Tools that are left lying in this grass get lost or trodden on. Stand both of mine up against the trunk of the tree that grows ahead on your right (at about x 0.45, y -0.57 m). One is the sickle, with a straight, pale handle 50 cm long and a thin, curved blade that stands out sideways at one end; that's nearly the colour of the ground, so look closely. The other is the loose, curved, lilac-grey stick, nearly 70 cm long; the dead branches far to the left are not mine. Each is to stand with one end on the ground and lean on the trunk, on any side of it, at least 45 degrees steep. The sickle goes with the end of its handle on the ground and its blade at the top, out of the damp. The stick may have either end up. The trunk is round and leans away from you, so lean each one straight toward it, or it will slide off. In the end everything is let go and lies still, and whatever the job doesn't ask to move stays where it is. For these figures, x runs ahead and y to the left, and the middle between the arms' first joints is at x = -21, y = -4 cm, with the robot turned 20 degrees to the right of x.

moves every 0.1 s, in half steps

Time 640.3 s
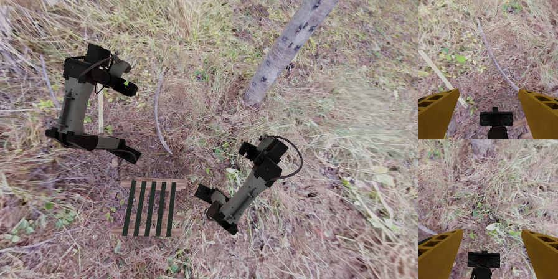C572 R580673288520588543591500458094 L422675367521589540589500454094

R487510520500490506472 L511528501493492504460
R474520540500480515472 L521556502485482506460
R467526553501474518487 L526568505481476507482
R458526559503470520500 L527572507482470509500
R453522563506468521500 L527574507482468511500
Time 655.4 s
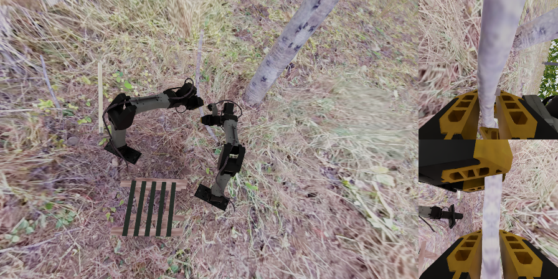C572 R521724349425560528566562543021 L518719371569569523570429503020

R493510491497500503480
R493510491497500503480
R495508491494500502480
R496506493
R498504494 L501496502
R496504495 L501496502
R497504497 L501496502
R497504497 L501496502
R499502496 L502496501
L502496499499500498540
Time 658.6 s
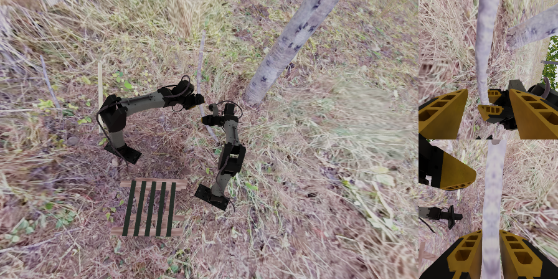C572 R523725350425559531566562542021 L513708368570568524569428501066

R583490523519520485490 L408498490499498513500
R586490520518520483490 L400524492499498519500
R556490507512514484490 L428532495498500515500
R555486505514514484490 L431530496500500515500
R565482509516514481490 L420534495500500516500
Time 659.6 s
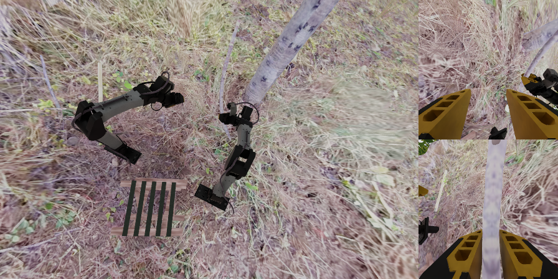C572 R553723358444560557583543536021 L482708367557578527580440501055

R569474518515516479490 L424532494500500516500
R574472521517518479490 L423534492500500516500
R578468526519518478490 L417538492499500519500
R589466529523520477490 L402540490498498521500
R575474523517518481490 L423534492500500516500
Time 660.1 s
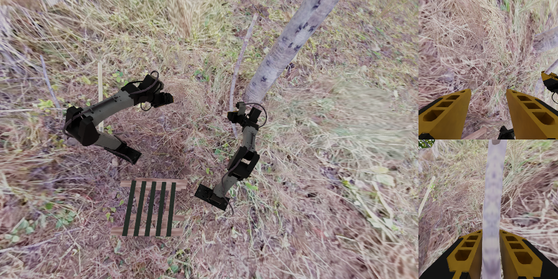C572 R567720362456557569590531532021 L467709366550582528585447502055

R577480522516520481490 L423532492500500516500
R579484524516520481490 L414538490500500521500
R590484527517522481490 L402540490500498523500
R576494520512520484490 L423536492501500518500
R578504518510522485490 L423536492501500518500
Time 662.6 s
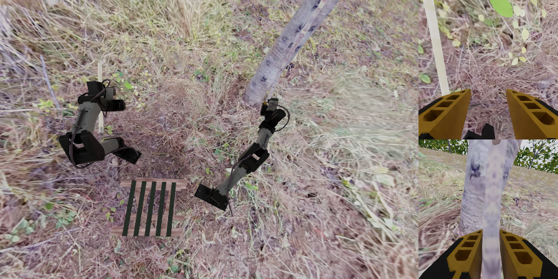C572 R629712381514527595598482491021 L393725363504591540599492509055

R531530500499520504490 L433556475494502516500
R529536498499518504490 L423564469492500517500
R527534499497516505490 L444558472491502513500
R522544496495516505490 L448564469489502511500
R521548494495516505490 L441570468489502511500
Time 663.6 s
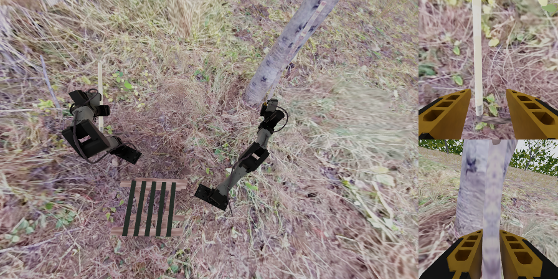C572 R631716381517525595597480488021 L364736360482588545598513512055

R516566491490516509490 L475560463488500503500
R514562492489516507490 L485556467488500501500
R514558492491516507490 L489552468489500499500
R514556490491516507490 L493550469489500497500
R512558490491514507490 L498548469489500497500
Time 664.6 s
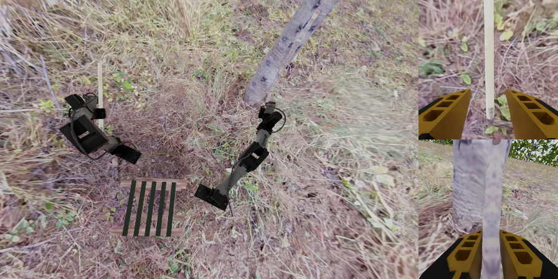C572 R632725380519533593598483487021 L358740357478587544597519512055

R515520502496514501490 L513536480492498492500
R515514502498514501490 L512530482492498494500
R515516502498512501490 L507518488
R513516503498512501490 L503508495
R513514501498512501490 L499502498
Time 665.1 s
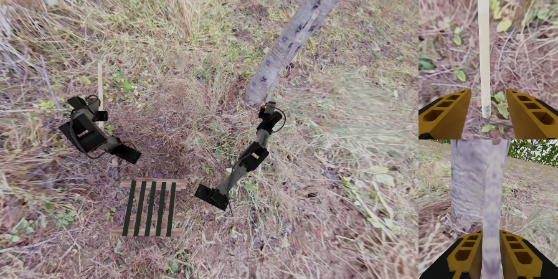C572 R633725380520533592597482485021 L359744355480589540598517511055

R510514499499512502490 L499502498
R506514500499508502490
R504516499497506505490
R498516501497502505490
R498514501
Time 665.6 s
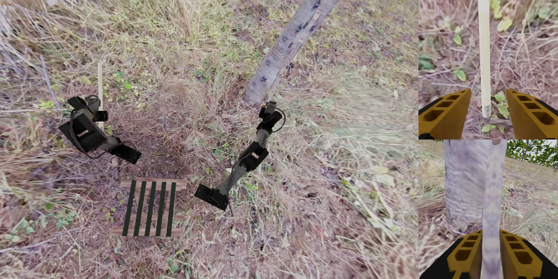C572 R634725380524533591596480482021 L359744355480589540598517511055

R498514501
R498514501
R498514499
R496514499
R496514499
R501492502504498505490 L487522514
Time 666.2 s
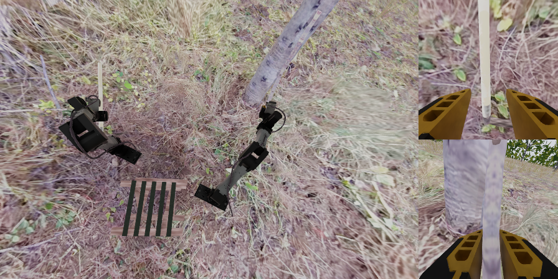C572 R634725380524533591596480481021 L359744355480589540598517511055

R503472503509496504490 L476540527500496500500
R503470503509496504490 L484540519
R506468500508498500490 L488536518
R508466498508498498490 L484528525
R508464498509498493490 L486532523
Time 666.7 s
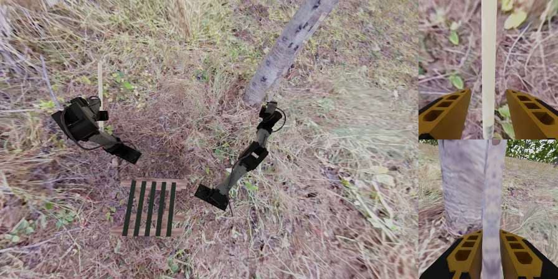C572 R635725381525533591597485479021 L355753358479589540598517514055

R506462498509498493490 L490516517
R504472499506498492490 L491510519
R503480497504496491490 L488506524
R503486497504496491490 L489510522
R503488495504496491490 L489504522
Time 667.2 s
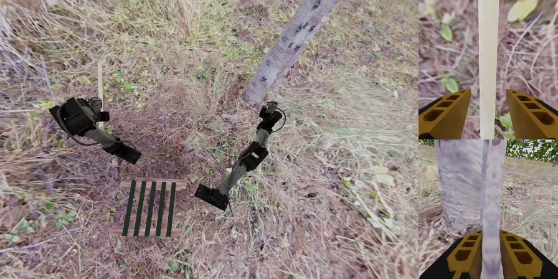C572 R635725381526532591596486477021 L354759359480590538598516514055

R503492497502496491490 L489502522
R503498497498496492490 L488502524
R503500497497496490490 L488502524
R504502499495496491490 L490496524
R502504499493496491490 L490490524504502505500
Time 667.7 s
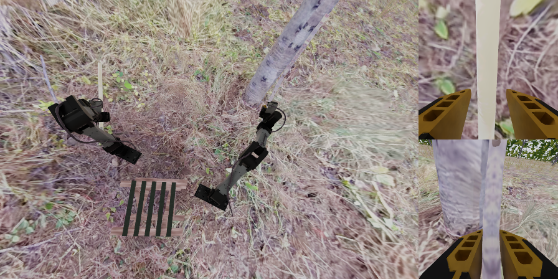C572 R636726381526533591596487477021 L354761359480591537598516514055

R502502499495496491490 L490486524505502505500
R500500500497494490490 L490486524505502505500
R498500499497494490490 L492488523
R498500499497494490490 L494488522
R498500499497494490490 L493490521
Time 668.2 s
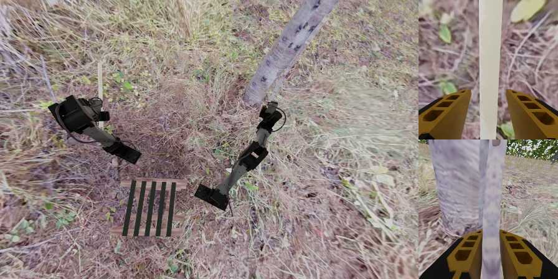C572 R636726381527534590596487476021 L353761361479590539597517515055

R498500499497494490490 L495494514
R498500499497494490490 L498496507
R498500499497494490490
R499500498497496490490
R499500498498496492490
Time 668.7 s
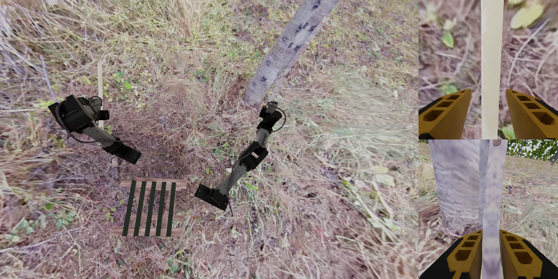C572 R636726381528534590596486476021 L353760363478589540597518514055

R499500498498496492490
R498500499498496494490
R498500499499496496490
hold
R496490501501494496490 L499500498500500500460
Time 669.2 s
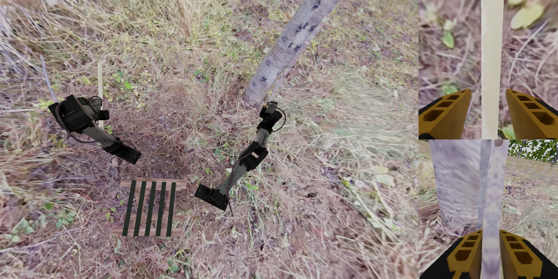C572 R637726381528534590596484477021 L353760363478589540597518514044

R494482502503494497490 L499500498500500500460
R494474502503494497490 L500500500500500500467
R492468502506494498490 L499500498500500500478
R493462504508492498490 L499500498500500500479
R493458504508492498490 L499500498500500500479
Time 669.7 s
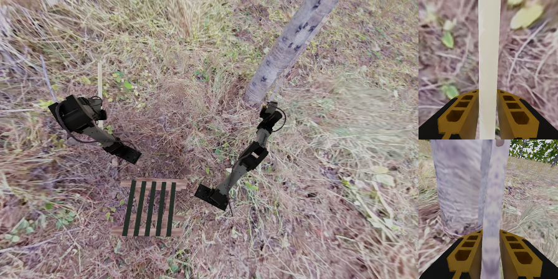C572 R636726381527534590596483478021 L353760363478589540597518514023

R491454505510492497490
R493450504510494497490
R493448504510494497490
R493448504510494497490
R493450504510494497490
R493448504510496497490
R493450506510496497490
R495450504510496497490
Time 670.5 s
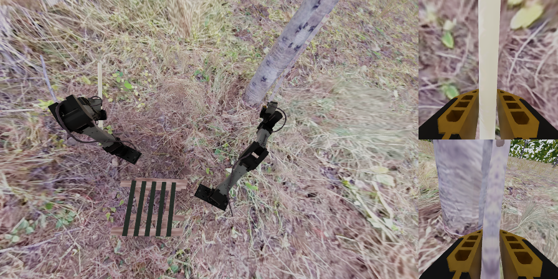C572 R636726380526533591596484479021 L353760363478589540597518514023

R495450504510496497490
R497452503508498498490
R499454502508500498490
R499456502508500498490
R499458502508500500490
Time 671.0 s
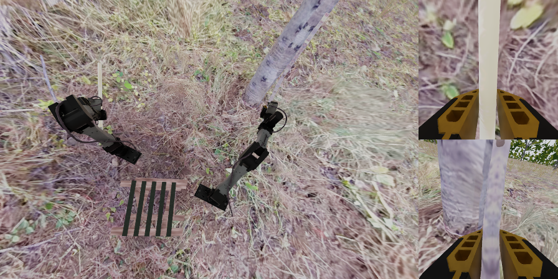C572 R636725380524532591596483480021 L353760363478589540597518514023

R499462502506502500490
R501478502504504505490
R504500501501506510490
R504514501499506511490
R504516501499506511490
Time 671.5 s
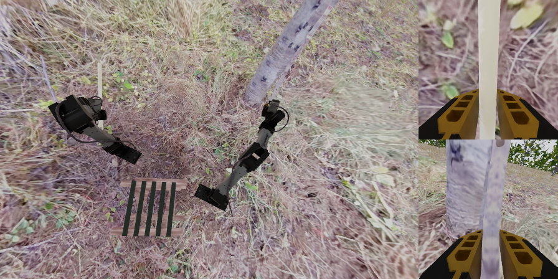C572 R636718381523529593596481482021 L353760363478589540597518514023

R504514501500506506490
R504514501499504504490
R502512501
R501512502
R501512502
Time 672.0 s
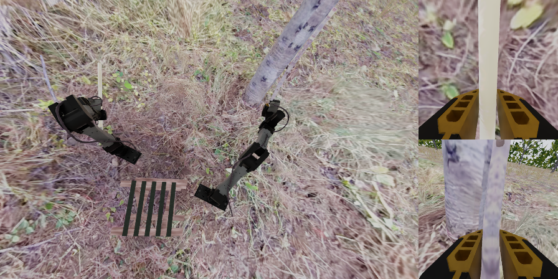C572 R636718381525529592596483479021 L353760363478589540597518514023

R501512502
R501512502
R501512502
R501512502
R501512502
R500514500
R500516500
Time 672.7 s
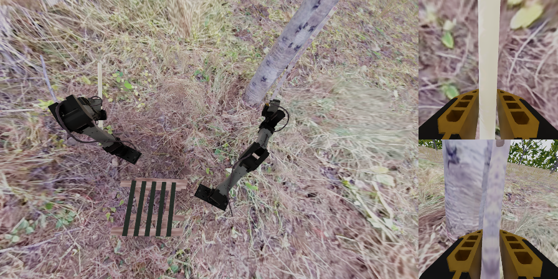C572 R636718381525528593596483479021 L353760363478589540597518514023

R500516500
R500512500
R500504500
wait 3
R493490498502496493490
R486484495506492490490
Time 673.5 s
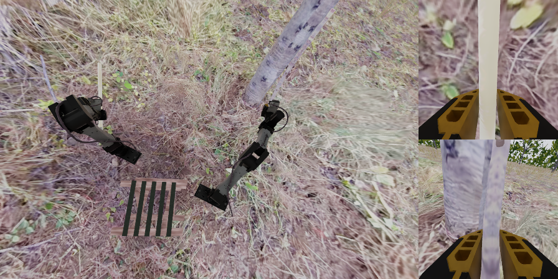C572 R636719381525528593596482480021 L353760363478589540597518514023

R486490495504492491490
R483504492499492496490
R485510492
R485512492
R487508491
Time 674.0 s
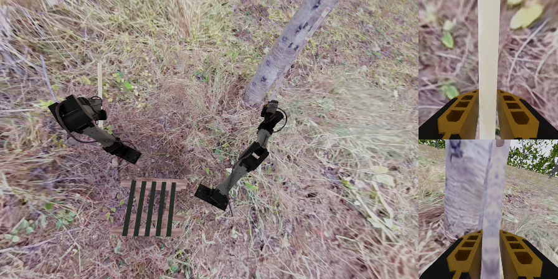C572 R636720381524526593596478481021 L353760363478589540597518514023

R487512491
R488514493497498503490
R490512492
R490514494
R490518494495498504490
R493522496493500504490
R493524498491500505490
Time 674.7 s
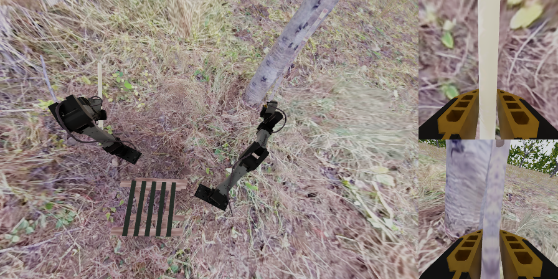C572 R635722381524528593596479482021 L353760363478589540597518514023

R495520497492500502490
R498512499
R499506498
R499506498
R499506498
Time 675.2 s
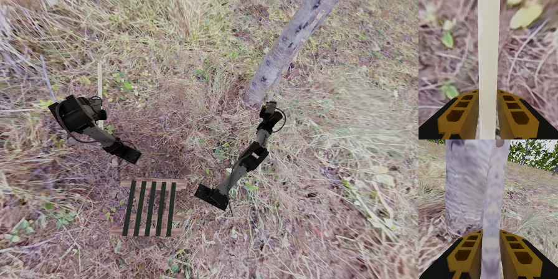C572 R635724380524530592596479482021 L353760363478589540597518514023

R499506498
R499506498
R499506498
R499504498
R499504498
R500504500
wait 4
R500504500
R500506500498502501490
R500506500
R500506500
R500506500498500501540
R498504501498500501540
R498504501498500501535
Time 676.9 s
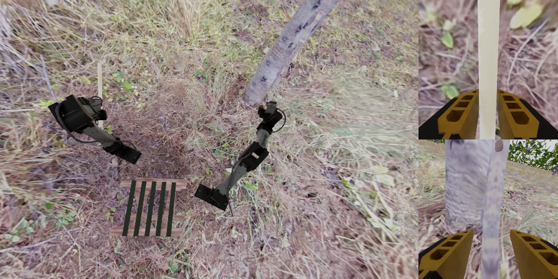C572 R634724380524531592596479482060 L353760363478589540597518514023

R500504500498500501508
R500504500
hold
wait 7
R495486491 L500478500
R491468482 L501456502
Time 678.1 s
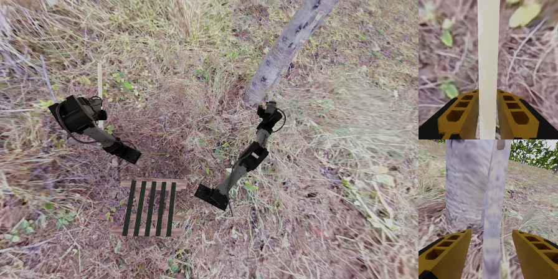C572 R634724380523532592596479483065 L354759361480590538598516514023

R483444469 L509424525502510506490
R476416459 L510398558510520514490
R462388459502492491500 L508388583516526520490
R450378460501484487500 L505382594523528525490
R435392460498478484500 L509388587521528523490
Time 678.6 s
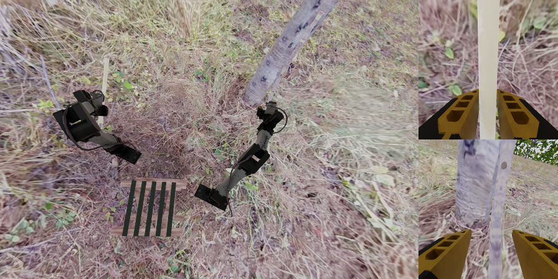C572 R630718375522537590597479485065 L360748365483590539598517504023

R442420470498478486500 L507410569516522520490
R430440474494474487500 L512410565516522520490
R418452475493472489500 L518404564518524520490
R405446472492468488500 L527392569520528521490
R419440479499472488500 L518400566522522519490
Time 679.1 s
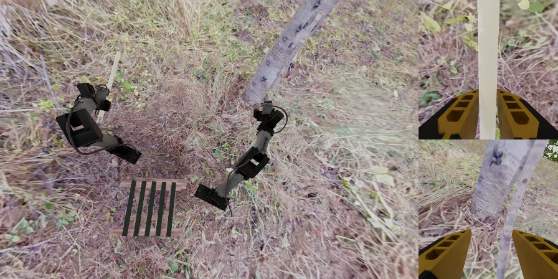C572 R617711370511544589596473502065 L369737372484588545596524487023

R420436481500470485500 L524402564522522521490
R415444478496470487500 L532404557520524519490
R406452474494468487500 L545398558520528521490
R420452481499472488500 L530404556520522519490
R417450477499470488500 L534404555522522521490
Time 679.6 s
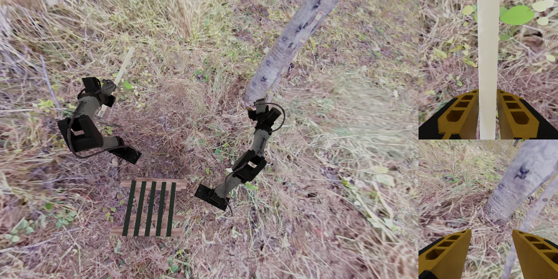C572 R604707367500550587593468519065 L378727378486585551591532472023

R412454473495468489500 L543406552522524521490
R398454470494466487500 L558402552522530521490
R422452480501472489500 L538412548521522517490
R421452476503472489500 L538416548523520516490
R419460469499472490500 L546420545524520518490
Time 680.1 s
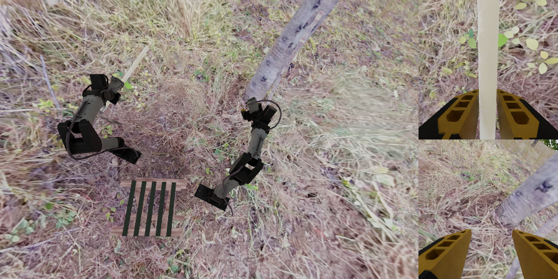C572 R590704364489557582586465536065 L389721382488582556582540459023

R403458465497468488500 L563416547524526518490
R420458472499472490500 L543418544525520514490
R422458472501472489500 L543418544525518516490
R419460469499472490500 L552420544525520516490
R407456465499468490500 L567418548528526517490
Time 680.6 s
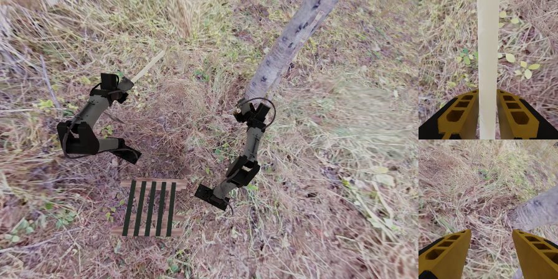C572 R575703359479564574577464553065 L401717384492579561570548447023

R424454473504474491500 L550422546527520513490
R426452473504474491500 L552424546527520513490
R423456467501472489500 L558428546525520514490
R410452467501468487500 L575428548527524515490
R432444477508474490500 L556436545524518510490
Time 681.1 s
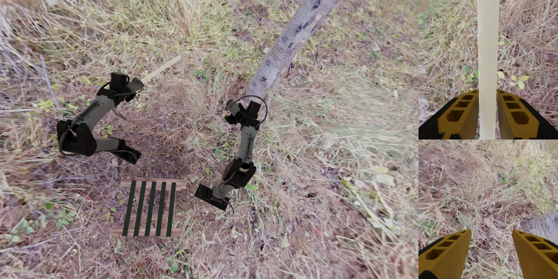C572 R559702354469571563564466569065 L415713387498574568556557439023

R465442487512486492500 L559444542520518513490
R491450490513494494500 L565446540521520515490
R495458489510498497500 L585442543523526514490
R495460491510498497500 L590440541523526514490
R495458491510498499500 L592440541523526514490
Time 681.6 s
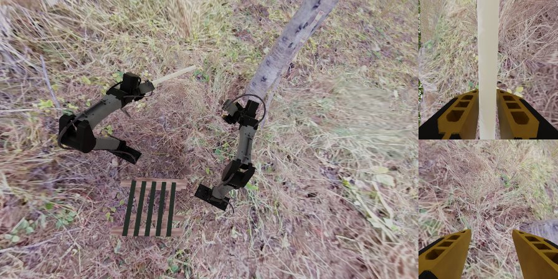C572 R557701354469571563561464571065 L428711389504571570540563434023

R495458491510498499500 L592440541523526514490
R495464491508498500500 L562444537521516509490
R496476493 L563442534521516509490
R497492497 L572440534522518511490
L595438536524524512490
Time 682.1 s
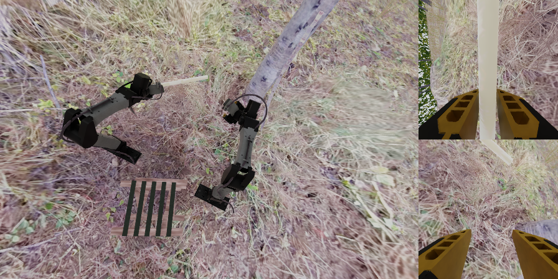C572 R557695353469569566560460569065 L444709390511568573520570432023

L571442532521516507490
L571444530521516507490
L575440531521518509490
R501504502 L595438530522524511490
R501504502 L574442527520518505490
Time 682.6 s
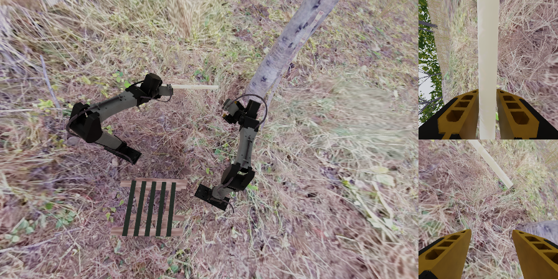C572 R556695353468568566560460570065 L458707391517566573503574433023

R501504502 L574442527520518505490
R501506502 L580440528521520507490
R501506502 L599438527521526509490
R501506502 L606440523521528509490
R501506502 L605440521523528508490
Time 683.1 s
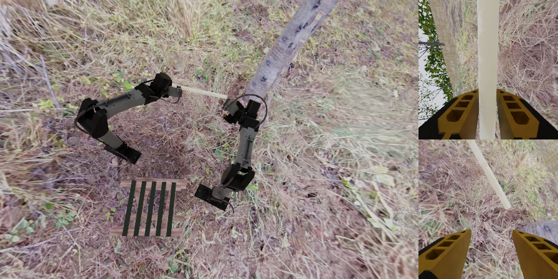C572 R556695353468568566560460570065 L471704392524563574487577438023

R501506502 L603444519521528509490
R501506502 L604444517523528508490
R502506499 L607444518523530508490
R502506501 L604446515522530506490
R500506500 L606448514522530506490
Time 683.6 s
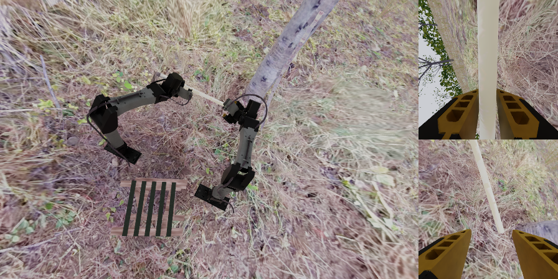C572 R556695353468568566560460570065 L490702393533560572465579450023

R500506500 L607450510522530506490
R500506500 L604452509522530504490
R500504500 L581456507517522502490
R500504500 L570458506516520500490
R500504500 L566456507516516498490
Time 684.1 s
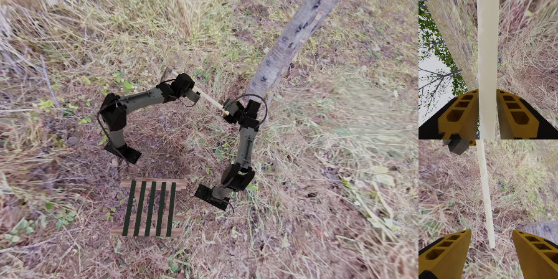C572 R556695353468568566560460570065 L503701393540559571452579462023

R500504500 L564458505515516496490
R502504499 L561460504513514494490
L555460505512512492490
L552458506512510492490
L550458507511510493490
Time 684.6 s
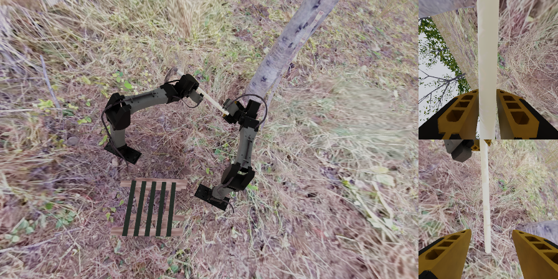C572 R556695353468568566560460570065 L508701392543558569447578468023

L547458506510510491490
L547460506510508491490
L545462504510508491490
L540464503508506492490
L533462506508504490490
